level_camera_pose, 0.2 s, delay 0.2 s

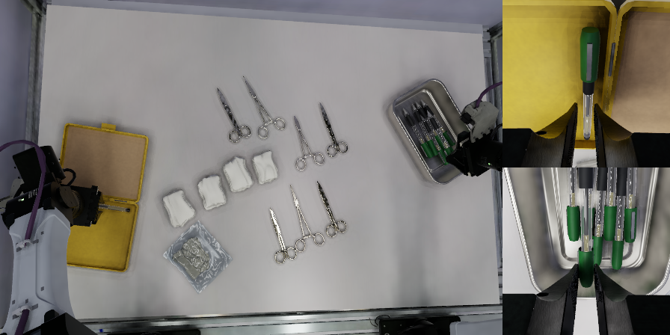R 583 783 114, -20 91 37, 87 -1 49, 15. L -236 828 -6, -14 99 0, 14 2 99, 15. Camera 850, 13 99 10, 99 -13 0
R646696279480591537587499549015 L441707249486599500514502599015

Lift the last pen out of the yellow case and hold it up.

R646704278479591535587502549000 L442709248487599498514504599015
